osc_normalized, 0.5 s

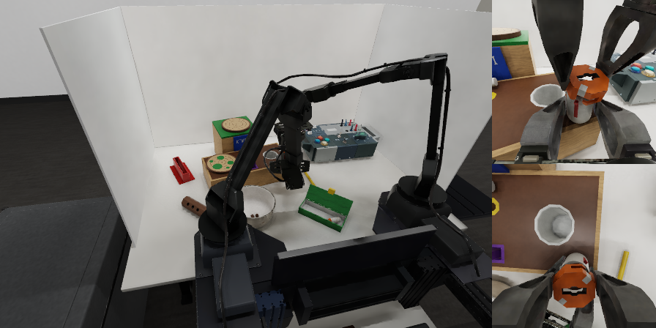R 354 -9 156, 16 11 -98, 19 -98 -8, 44. L 346 -6 111, 96 -20 -17, -20 -98 2, 37. Camera -402 323 664, 79 -17 -59, -21 -98 0

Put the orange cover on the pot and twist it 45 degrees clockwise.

[0.047, 0.039, -0.025, -0.075, 0.069, 0.006, 1.00, 0.000, 0.000, 0.000, -0.005, 0.003, 0.001, 1.00]
